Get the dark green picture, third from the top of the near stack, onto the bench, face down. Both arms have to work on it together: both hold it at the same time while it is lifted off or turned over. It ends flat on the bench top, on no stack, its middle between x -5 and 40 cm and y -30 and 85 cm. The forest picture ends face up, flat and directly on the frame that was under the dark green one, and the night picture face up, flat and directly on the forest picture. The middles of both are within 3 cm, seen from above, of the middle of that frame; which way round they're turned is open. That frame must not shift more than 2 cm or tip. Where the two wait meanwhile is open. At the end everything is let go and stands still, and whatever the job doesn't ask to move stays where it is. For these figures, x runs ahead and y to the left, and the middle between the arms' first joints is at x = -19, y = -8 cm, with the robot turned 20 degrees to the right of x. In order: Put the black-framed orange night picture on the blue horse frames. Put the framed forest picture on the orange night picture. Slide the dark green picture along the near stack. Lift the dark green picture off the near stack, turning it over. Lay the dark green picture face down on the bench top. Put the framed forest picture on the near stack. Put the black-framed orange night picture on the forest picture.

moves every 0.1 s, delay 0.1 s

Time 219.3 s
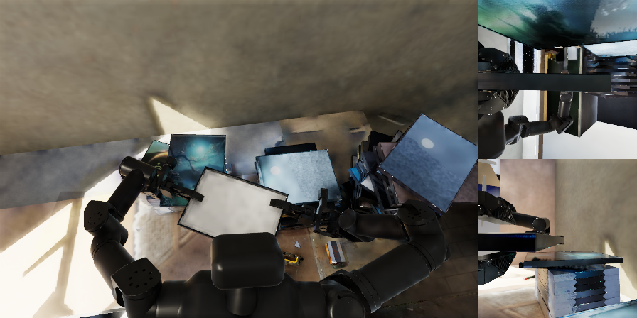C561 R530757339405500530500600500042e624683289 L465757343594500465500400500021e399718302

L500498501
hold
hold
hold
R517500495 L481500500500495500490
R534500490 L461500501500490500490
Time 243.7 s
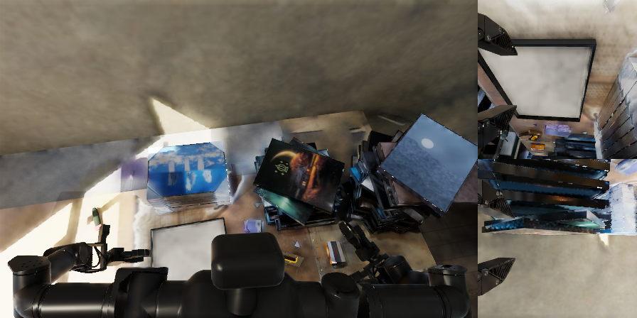C561 R607777329451500587500400500060e633694254 L404814300573567513566426512076e370694258

done
